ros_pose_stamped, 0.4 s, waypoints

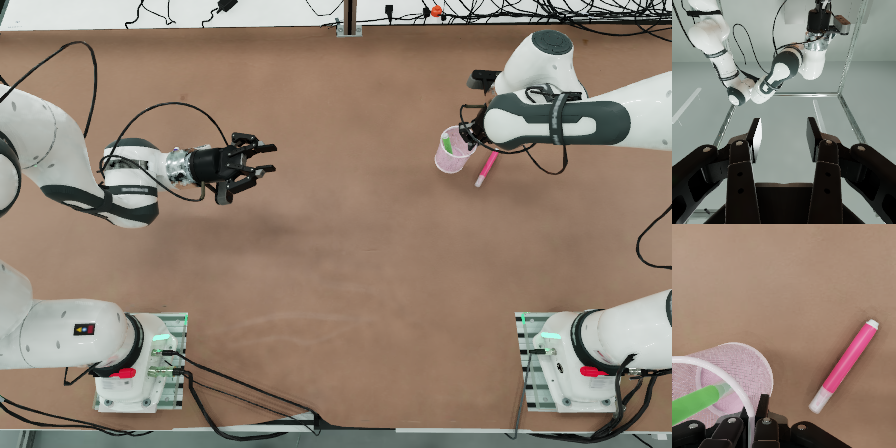R 474 -307 136, 2 9 -100, -3 -100 -9, 6. L 360 179 291, -1 -97 26, 100 -1 0, 46. Camera -48 31 1044, 33 1 -95, 0 -100 -1
right_pose: {position: {x: 0.4740, y: -0.3070, z: 0.1358}, orientation: {x: -0.999, y: 0.015, z: -0.008, w: 0.045}}
right_gripper: {position: 0.0064}
left_pose: {position: {x: 0.3603, y: 0.1786, z: 0.2908}, orientation: {x: 0.435, y: 0.427, z: -0.564, w: 0.558}}
left_gripper: {position: 0.0460}

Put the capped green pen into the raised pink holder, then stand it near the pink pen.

right_pose: {position: {x: 0.4778, y: -0.3263, z: 0.1024}, orientation: {x: -0.998, y: 0.006, z: -0.002, w: 0.055}}
right_gripper: {position: 0.0003}
left_pose: {position: {x: 0.3606, y: 0.1802, z: 0.2925}, orientation: {x: 0.432, y: 0.426, z: -0.566, w: 0.558}}
left_gripper: {position: 0.0456}
